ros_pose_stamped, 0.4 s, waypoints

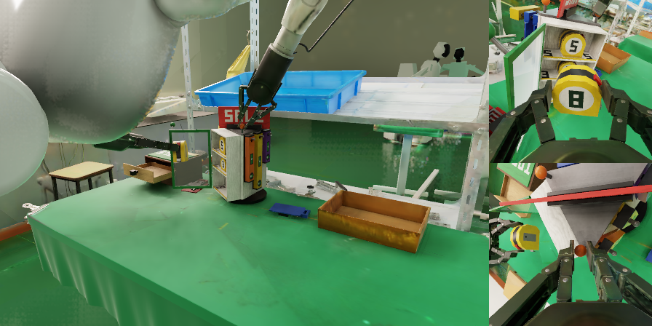R 400 -32 254, 4 51 -86, 38 -80 -46, 16. L 309 148 181, 57 -80 -18, -76 -60 25, 64. Camera -435 -534 422, 82 49 -28, 51 -86 0
right_pose: {position: {x: 0.4002, y: -0.0325, z: 0.2535}, orientation: {x: -0.946, y: -0.182, z: -0.072, w: 0.258}}
right_gripper: {position: 0.0160}
left_pose: {position: {x: 0.3092, y: 0.1477, z: 0.1805}, orientation: {x: 0.720, y: -0.263, z: 0.529, w: 0.364}}
left_gripper: {position: 0.0636}

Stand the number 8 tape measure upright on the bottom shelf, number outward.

right_pose: {position: {x: 0.4000, y: -0.0326, z: 0.2535}, orientation: {x: -0.946, y: -0.182, z: -0.072, w: 0.258}}
right_gripper: {position: 0.0149}
left_pose: {position: {x: 0.3175, y: 0.1204, z: 0.1451}, orientation: {x: 0.719, y: -0.223, z: 0.579, w: 0.313}}
left_gripper: {position: 0.0498}
